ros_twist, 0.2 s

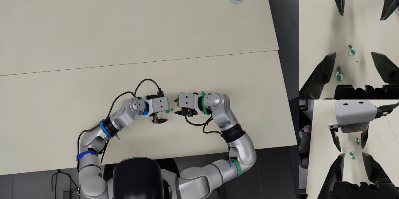R 261 -144 109, 9 70 -71, 99 -14 -1, 35. L 265 -103 46, -2 -70 -72, -100 1 1, 72. Camera 91 -23 1089, 21 -3 -98, -11 -99 0

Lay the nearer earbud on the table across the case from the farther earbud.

right_twist: {linear: {x: 0.003, y: -0.010, z: -0.001}, angular: {x: 0.00, y: 0.01, z: -0.06}}
right_gripper: {position: 0.036}
left_twist: {linear: {x: -0.002, y: -0.004, z: -0.006}, angular: {x: 0.00, y: 0.00, z: 0.00}}
left_gripper: {position: 0.070}
